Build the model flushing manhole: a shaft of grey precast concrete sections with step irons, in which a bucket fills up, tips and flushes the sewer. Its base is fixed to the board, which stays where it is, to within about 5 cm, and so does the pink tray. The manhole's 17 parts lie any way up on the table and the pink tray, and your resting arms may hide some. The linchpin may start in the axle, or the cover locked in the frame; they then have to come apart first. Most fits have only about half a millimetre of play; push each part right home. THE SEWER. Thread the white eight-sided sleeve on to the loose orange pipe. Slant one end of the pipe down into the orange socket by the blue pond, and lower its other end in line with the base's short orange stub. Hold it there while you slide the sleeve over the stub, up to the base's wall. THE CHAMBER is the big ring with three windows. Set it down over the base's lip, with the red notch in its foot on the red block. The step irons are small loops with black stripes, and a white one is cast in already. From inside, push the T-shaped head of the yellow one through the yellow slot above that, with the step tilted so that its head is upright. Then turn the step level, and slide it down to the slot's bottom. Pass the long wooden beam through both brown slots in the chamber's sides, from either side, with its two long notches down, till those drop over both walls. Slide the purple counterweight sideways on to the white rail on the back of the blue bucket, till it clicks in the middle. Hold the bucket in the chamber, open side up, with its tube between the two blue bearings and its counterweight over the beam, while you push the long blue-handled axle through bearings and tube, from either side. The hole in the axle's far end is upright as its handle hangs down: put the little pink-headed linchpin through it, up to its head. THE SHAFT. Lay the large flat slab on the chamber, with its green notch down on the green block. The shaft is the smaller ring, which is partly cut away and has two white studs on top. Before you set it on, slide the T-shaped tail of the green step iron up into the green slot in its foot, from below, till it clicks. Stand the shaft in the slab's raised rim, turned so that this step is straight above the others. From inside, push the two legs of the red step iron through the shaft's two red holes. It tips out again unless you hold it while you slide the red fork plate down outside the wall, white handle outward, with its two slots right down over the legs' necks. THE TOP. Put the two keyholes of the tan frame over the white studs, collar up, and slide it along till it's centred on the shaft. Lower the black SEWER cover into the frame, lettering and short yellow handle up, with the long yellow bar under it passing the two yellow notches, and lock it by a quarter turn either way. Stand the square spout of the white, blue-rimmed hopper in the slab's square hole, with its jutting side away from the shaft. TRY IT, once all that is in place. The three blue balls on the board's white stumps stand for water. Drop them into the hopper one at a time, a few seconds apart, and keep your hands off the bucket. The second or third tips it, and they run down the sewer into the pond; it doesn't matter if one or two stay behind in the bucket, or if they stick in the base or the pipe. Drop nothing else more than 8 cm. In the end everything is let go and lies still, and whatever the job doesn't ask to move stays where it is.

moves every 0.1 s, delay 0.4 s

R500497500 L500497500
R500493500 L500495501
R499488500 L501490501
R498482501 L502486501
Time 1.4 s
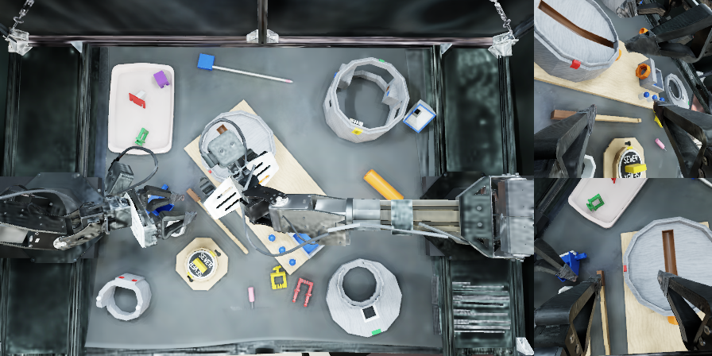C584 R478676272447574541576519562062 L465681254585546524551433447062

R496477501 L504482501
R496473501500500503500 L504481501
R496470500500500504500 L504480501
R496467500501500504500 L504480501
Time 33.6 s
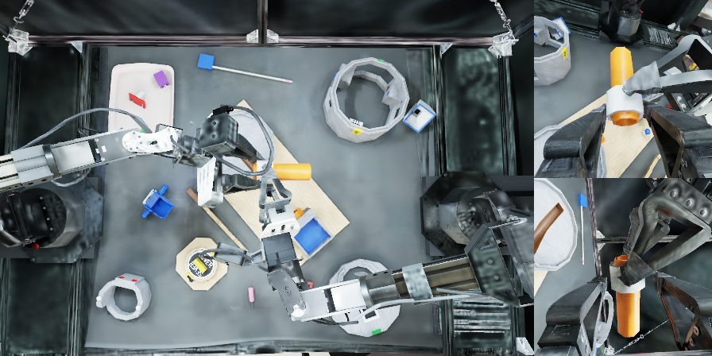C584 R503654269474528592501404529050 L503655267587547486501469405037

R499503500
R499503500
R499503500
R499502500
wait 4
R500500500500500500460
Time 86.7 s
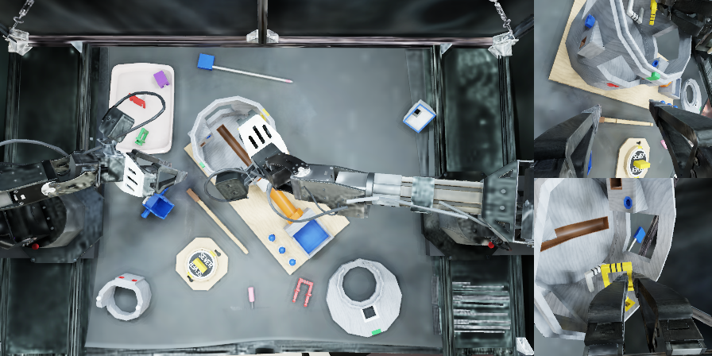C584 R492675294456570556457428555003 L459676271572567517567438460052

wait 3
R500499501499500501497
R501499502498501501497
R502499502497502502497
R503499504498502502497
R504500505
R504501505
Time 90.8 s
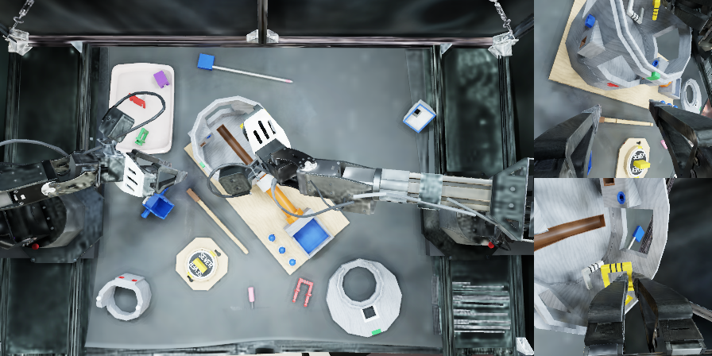C584 R494674296455570555461429558003 L459676271572567517567438460052

R498501498
R498501498
R498501498
R498501498
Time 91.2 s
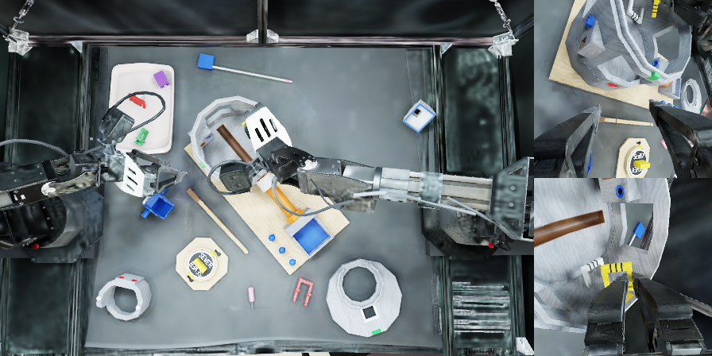C584 R495674297455570556462429558003 L459676271572567517567438460052

R498500498
R498501498
R499501498
hold
hold
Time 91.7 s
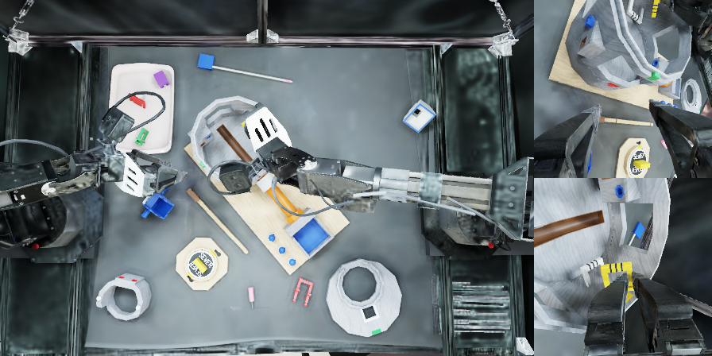C584 R494674297455570556461428558003 L459676271572567517567438460052

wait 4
R501499501
R503498502
R504499503500499500497
R505498504
R506499505499499501497
R508498506
R508499506
R507499506
R508499506
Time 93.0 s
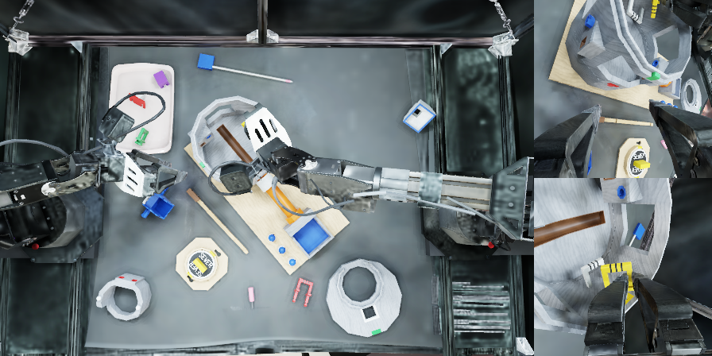C584 R494675297454570555460428557003 L459676271572567517567438460052

R507499506
R507499506
R507498505
R505499504
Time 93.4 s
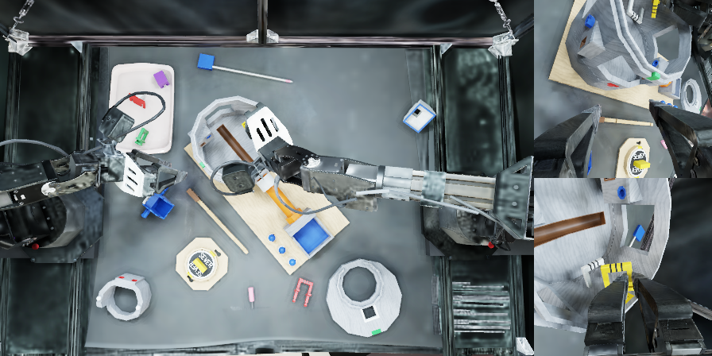C584 R495674297453570554460428557003 L459676271572567517567438460052

R503499502
R502499501
R501499501
hold
hold
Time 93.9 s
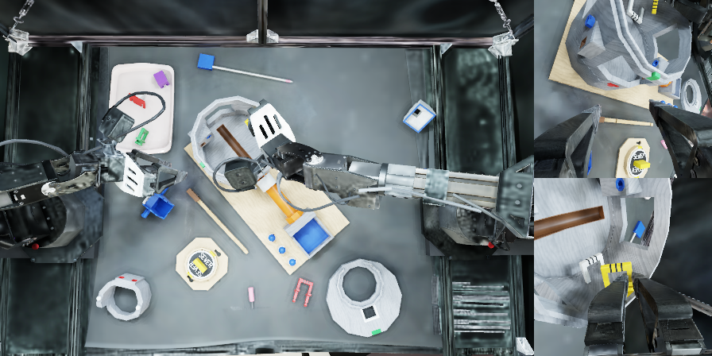C584 R496674298454570555461429558003 L459676271572567517567438460052

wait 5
R501499501
R502499502500499501497
R503500502
R504500504
R504500504
R504501504
R503500504
R504500504
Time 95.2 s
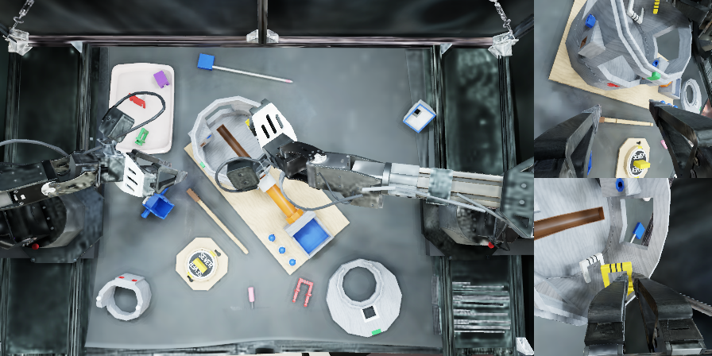C584 R496674298452570554461428558003 L459676271572567517567438460052

R503500504
R503501504
R503501504
R503501504
R503501504
R503501503
R503501503
R503501504
R503500504
R503500504
R502501504
R499500500500500500498
R494499495
R493500494
R491500493
R487500491
R485500489
R484500488500499500498
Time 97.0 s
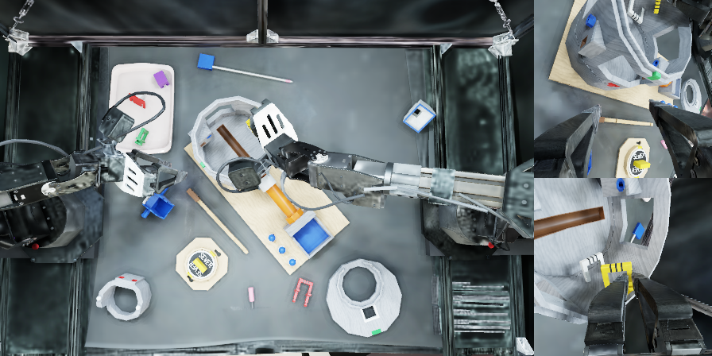C584 R497674298453570554461428558003 L459676271572567517567438460052

R482501485500500500498
R484501486
R485501486
R486501486500497502498
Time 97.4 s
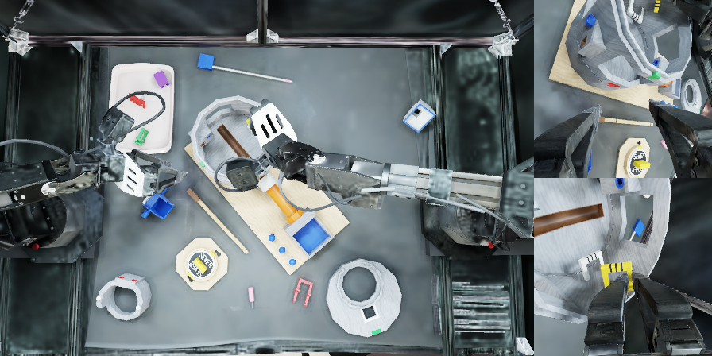C584 R497674298455570556461429558003 L459676271572567517567438460052

R486500486499497502498
R486501485499496502498
R485501485499496502498
R486501486499496502498
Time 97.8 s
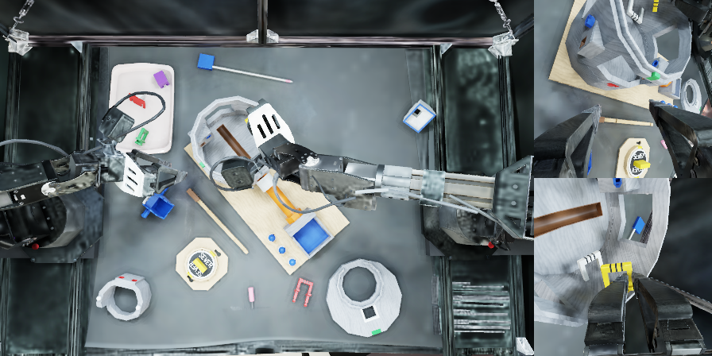C584 R496674298457570557461429558003 L459676271572567517567438460052

R486501486499496502498
R486501486500496502498
R486501486500496502498
R486501486500496502498
R486500486499496502498
R486500486499496502498
R487501486499496502498
R486500486500496502498
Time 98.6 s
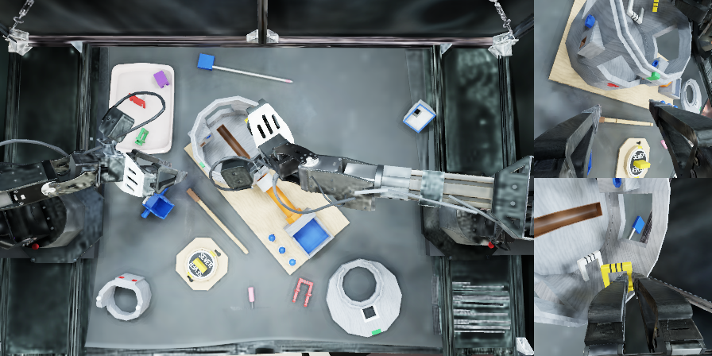C584 R496674298458570557461429559003 L459676271572567517567438460052

R486500486500496502498
R486501486499496502498
R493501494496497499498
R500500502493499496498
R499501501490499494498
R498502500489499494498
R498503500489500494498
R498504500489500494498
R498503500489500493498
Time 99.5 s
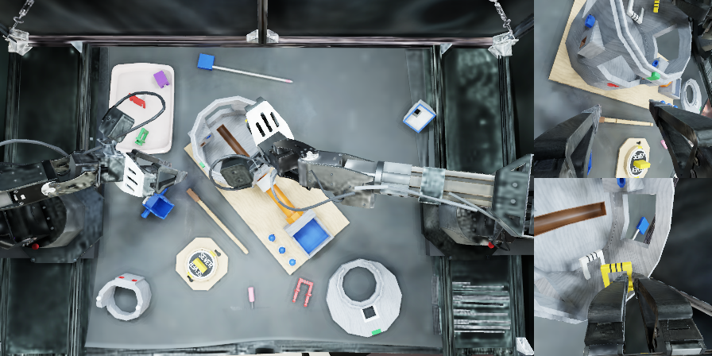C584 R496674298460576552456435562003 L459676271572567517567438460052

R498503501489501492498
R497502501490501492498
R497503501490501492498
R497502501493500496498
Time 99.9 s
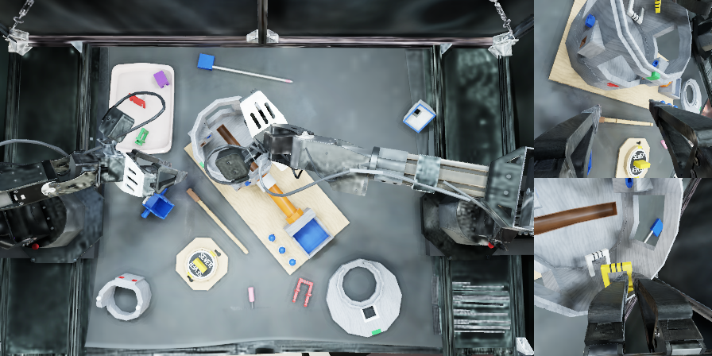C584 R497675298467585541451447569003 L459676271572567517567438460052

R498501501497500498498
R498500501
R497500501
R497500501
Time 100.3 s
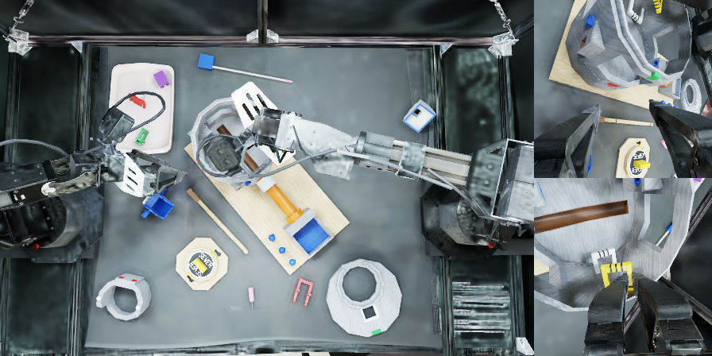C584 R497675298476592531447460575003 L459676271572567517567438460052

R497501501
R498500501
hold
hold
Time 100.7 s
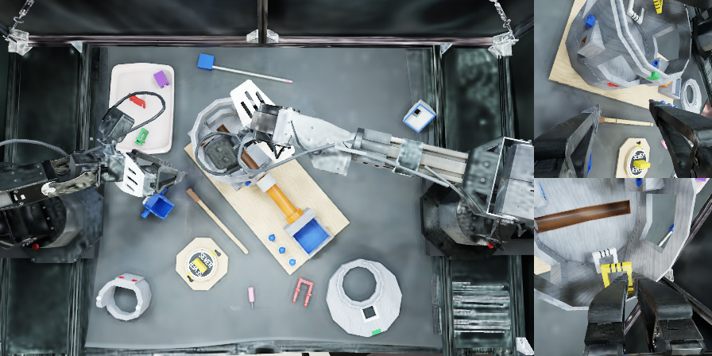C584 R497675298476592531447461575003 L459676271572567517567438460052

R499500500497500498498
R500501500494500495498
R500501499492500493498
R500502500492500492498
R500502500492501492498
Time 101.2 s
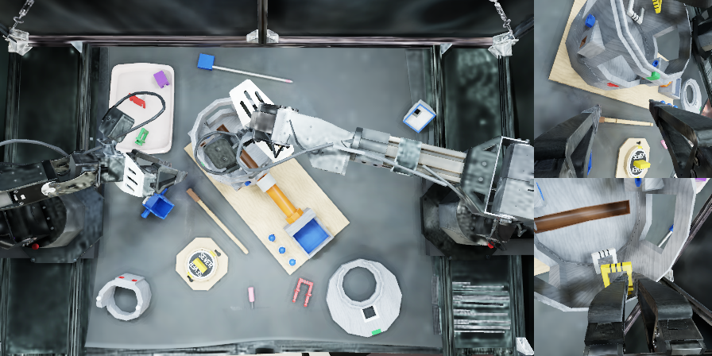C584 R496676299477592530446462575003 L459676271572567517567438460052

R501501499492501493498
R500501499492500493498
R501502499492500493498
R501501498491500493498
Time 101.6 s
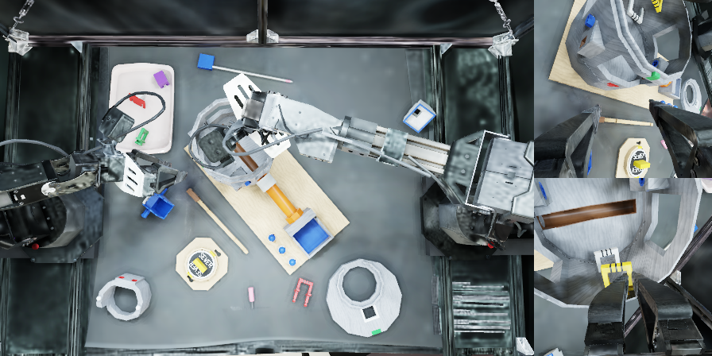C584 R496676299486597522444474578003 L459676271572567517567438460052

R501502498491500493498
R501501498491500493498
R501502498491499493498
R501501498494499495498
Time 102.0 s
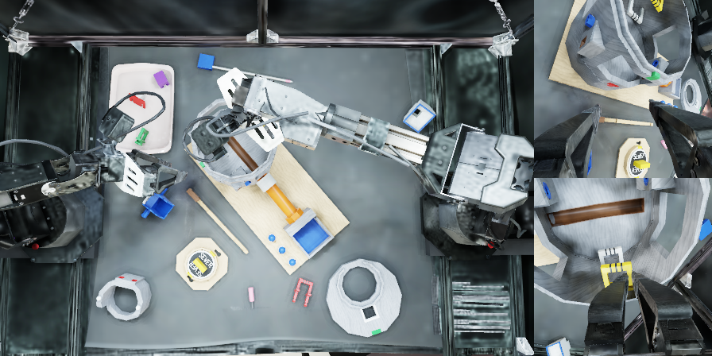C584 R496676299494599512442487581003 L459676271572567517567438460052

R501500498497499498498
R500499498
hold
hold
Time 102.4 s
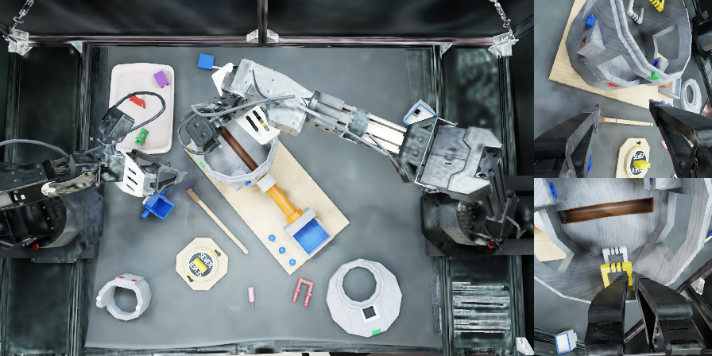C584 R496677299502600503442499581003 L459676271572567517567438460052

hold
R500501498
R499503498
R500504497501499500498
R500505497
R501506497
R500508497501499500498
R500508497
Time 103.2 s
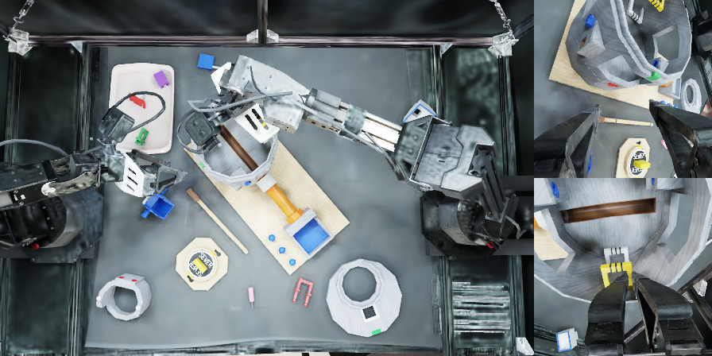C584 R496677299502600502441499581003 L459676271572567517567438460052

R500508497
R500508497
R500507496
R501507497
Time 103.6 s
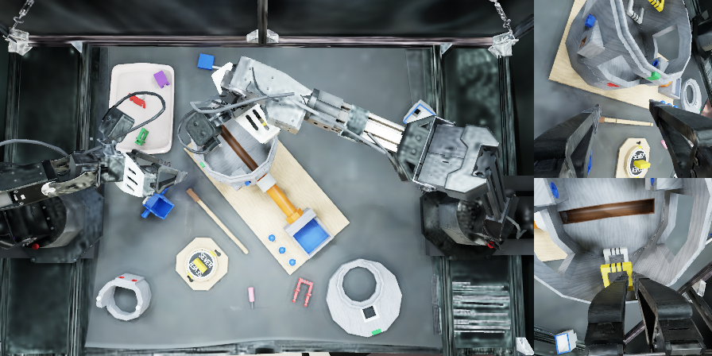C584 R496677299500600503441498581003 L459676271572567517567438460052

R500508497
R500508496
R500508497
R500507497
R500507497
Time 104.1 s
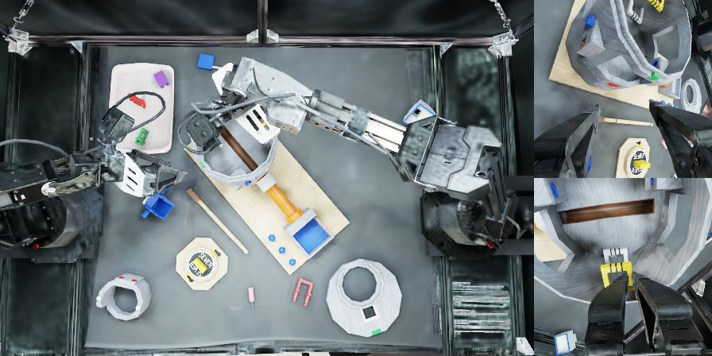C584 R496677299500600503441498581003 L459676271572567517567438460052

R500507497
R500507497
R501507497
R500505498501499501498
R499503498502499502498
R500504499504499503498
R500506498504499503498
R500508498505499503498
R500510498505499503498
R500509498503499502498
R500508498
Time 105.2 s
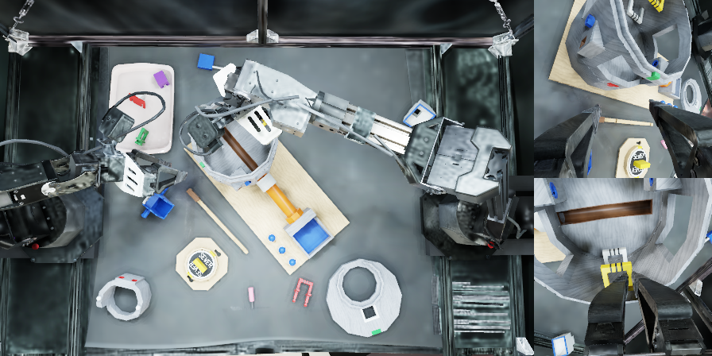C584 R496677299496600506441493580003 L459676271572567517567438460052

R500509498
R500509498
R500509498
R500509498
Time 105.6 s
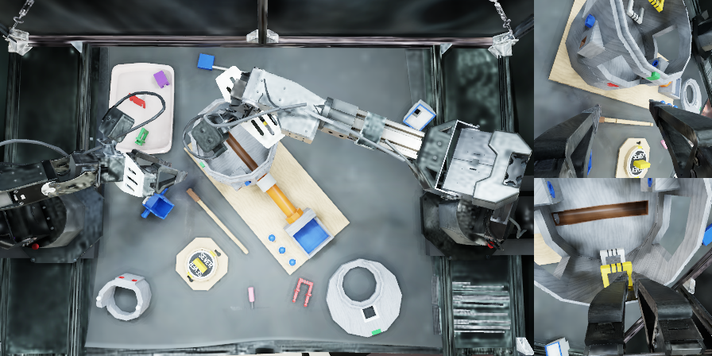C584 R496677299492599510440488579003 L459676271572567517567438460052

R500508498
R500508498
R500508498
R500508498
R500508498
R500508498
R500508498
R500508498
R500506499499500499498
R500503500
R500505500498499499498
R500507500497499498498
R500509500497500498498
R500510500497499498498
R501512500497499498498
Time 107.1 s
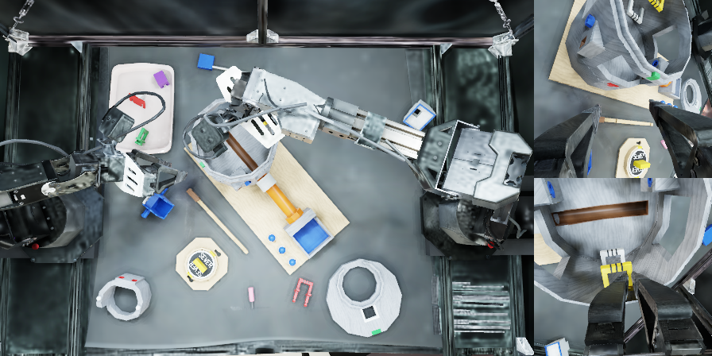C584 R496677299493599509440488579003 L459676271572567517567438460052

R500513499497499498498
R500513499498500498498
R500513499
R500512500
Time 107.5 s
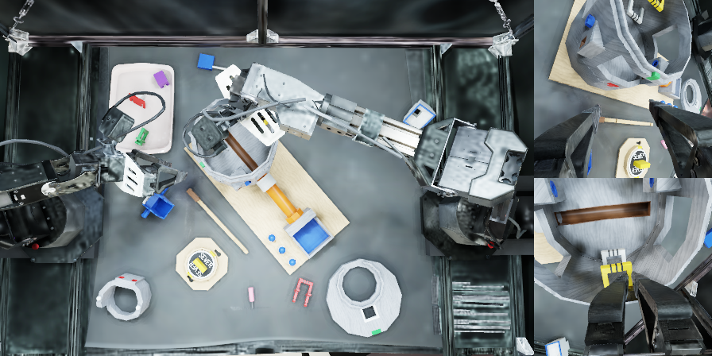C584 R496677299493600506439491579003 L459676271572567517567438460052

R500513500
R500512500
R500512500
R501512500
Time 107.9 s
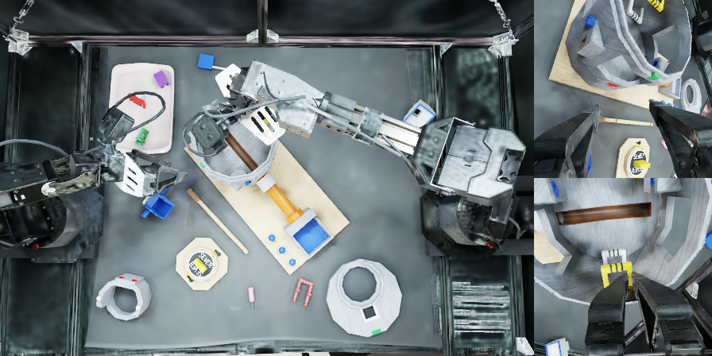C584 R496677299494600505439492579003 L459676271572567517567438460052

R500512500
R500512500
R500512500
R500512500
R500512500
R500512500
R500512499
R500512500
R500507499500500500498
R499503498501499501498
R500506498502499501498
R500507498503499501498
R499508497503499501498
R500510497503499501498
R499511497
R500512497502499501498
R500513497
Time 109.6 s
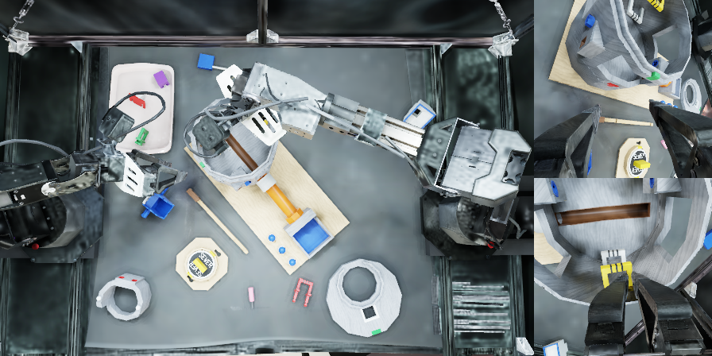C584 R496677299491599507439489578003 L459676271572567517567438460052

R500512498
R500513498
R500513498
R500512498
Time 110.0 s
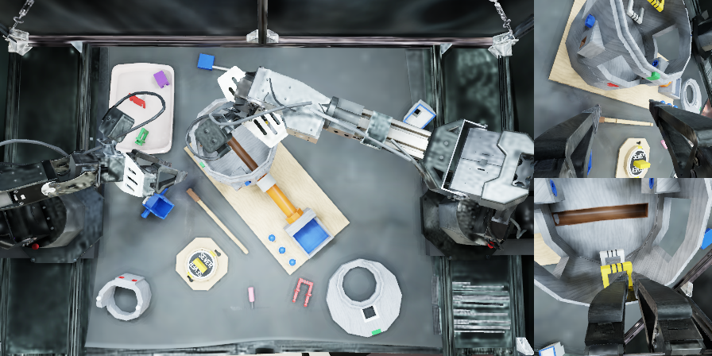C584 R496677299489599509439486578002 L459676271572567517567438460052

R500512498
R499512497
R500512498
R500512498
R500513498
R500512498
R500512498
R500512498
R500506499
R499499499500500500498
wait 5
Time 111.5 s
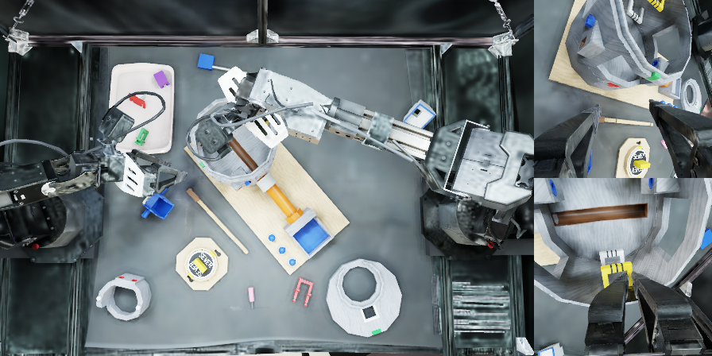C584 R496677299489599509439485578002 L459676271572567517567438460052

hold
R500500500498500498498
R500499499497499497498
R500500499496499496498
R500499499495499496498
R501499499495499495498
R501498499495499495498
R501498499497499497498
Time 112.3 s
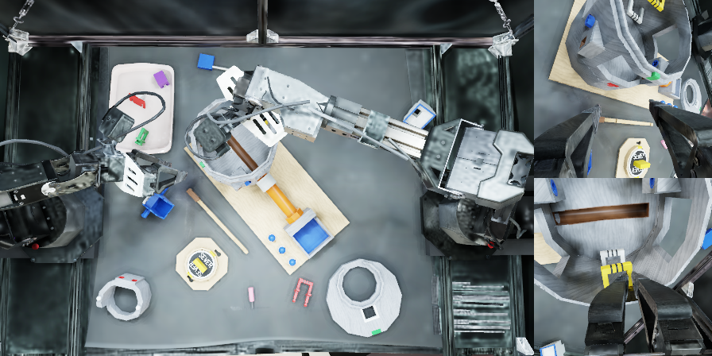C584 R496677299492599507438489578002 L459676271572567517567438460052

R501498499
R501497500
R500497499
R501497500
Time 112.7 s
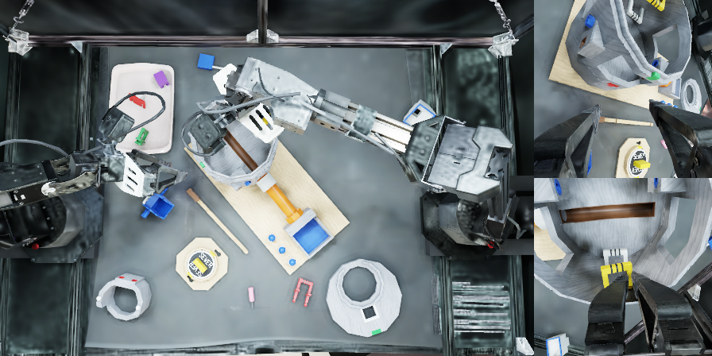C584 R496677298498600502437497578002 L459676271572567517567438460052

R500498499
R500498500
R500498500
R500498500
hold
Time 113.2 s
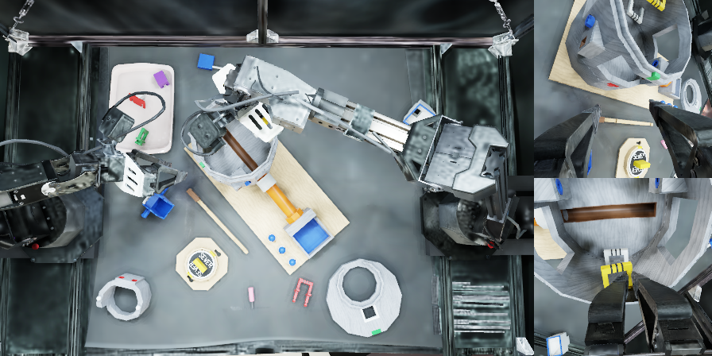C584 R496677298498600501437498577002 L459676271572567517567438460052

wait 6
L499499506506503501500
L499496512513507502500
L495495523524512505500
L494492531532515507500
L493489536537517509500
L493488537540519510500
L492486537540519512500
L491485537540518513500
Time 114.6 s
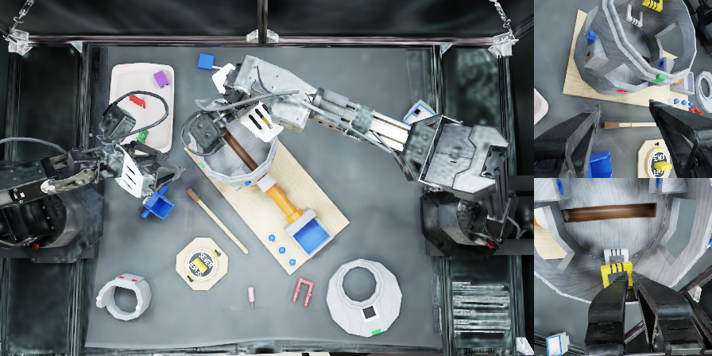C584 R496677298498600501437498577002 L457676277571566524563455437052

L492483536540518514500
L493483536539517514500
L499481535540517513500
L503481534540516512500
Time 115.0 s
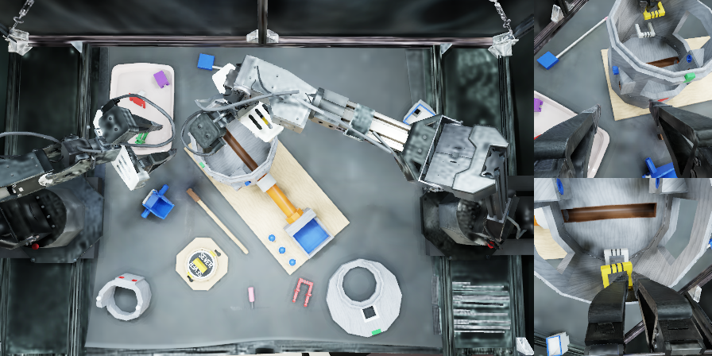C584 R496677298498600501437498577002 L454673290568562539547503412052

L516480528540517507500
L526480522540519502500
L533481508539521496500
L536482496538523493500
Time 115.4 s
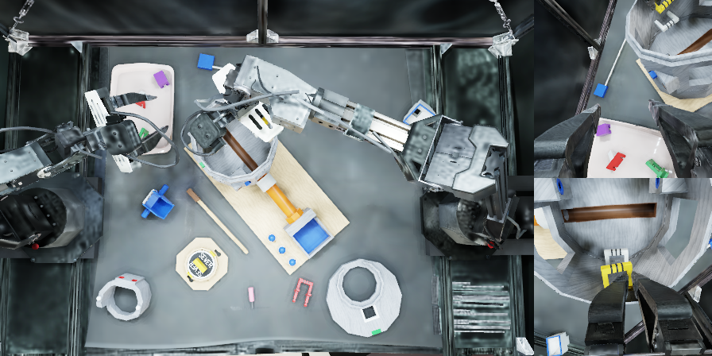C584 R496677298498600501437498577002 L452667302568551552522554419052

L535482480535525489500
L531483470532526487500
L520487469523521488500
L512489473516516489500
